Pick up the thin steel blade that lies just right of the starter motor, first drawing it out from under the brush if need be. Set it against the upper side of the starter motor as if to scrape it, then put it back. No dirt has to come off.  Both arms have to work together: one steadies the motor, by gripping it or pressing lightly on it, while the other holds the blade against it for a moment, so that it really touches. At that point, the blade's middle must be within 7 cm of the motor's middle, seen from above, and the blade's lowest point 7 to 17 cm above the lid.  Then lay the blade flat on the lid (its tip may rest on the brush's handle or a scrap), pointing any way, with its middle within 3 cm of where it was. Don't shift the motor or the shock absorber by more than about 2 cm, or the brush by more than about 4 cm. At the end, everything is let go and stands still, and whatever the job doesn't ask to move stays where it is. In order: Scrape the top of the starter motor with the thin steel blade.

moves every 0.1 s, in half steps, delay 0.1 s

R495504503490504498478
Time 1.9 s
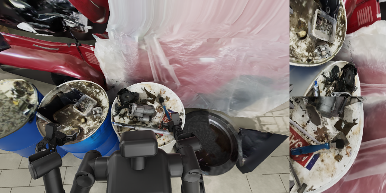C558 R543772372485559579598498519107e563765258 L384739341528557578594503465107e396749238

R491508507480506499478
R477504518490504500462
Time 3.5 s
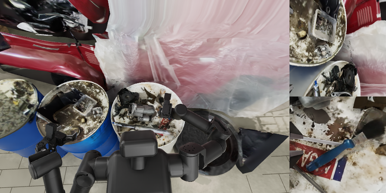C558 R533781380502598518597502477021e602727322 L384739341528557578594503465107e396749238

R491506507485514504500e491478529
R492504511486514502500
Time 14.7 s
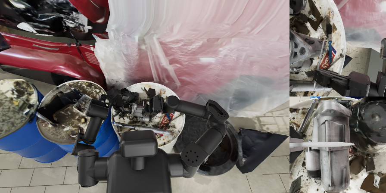C558 R497760374465593514594534510008e596706337 L477753388583555510513499401107e406755312

L520506499503508507500e503492517
L508502499e501496506
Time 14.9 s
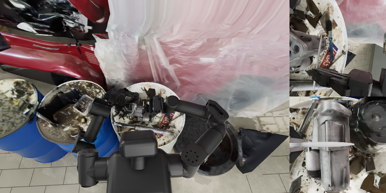C558 R497760374465593514594534510008e596706337 L480753388582557508509500400107e406754313

hold
hold
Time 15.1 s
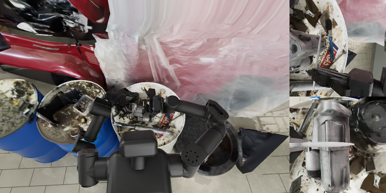C558 R497760374465593514594534510008e596706337 L480754388582557508509500400107e406754314

hold
hold
R498504500 L504502503500500500473
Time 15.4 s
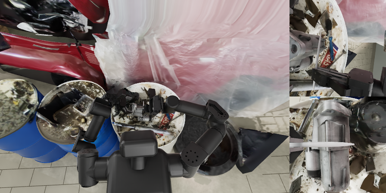C558 R497760374465593514594534510008e596706337 L480754388582557508509500400107e406754314

R496508499 L508504503500502500473
R494512499 L510506504498502500460
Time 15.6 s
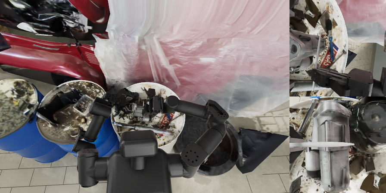C558 R497760374465593514594534510008e596706337 L480754388582557507509500400084e407754314

R496512499 L510504502498500500474
R496512499 L508502501500500500484
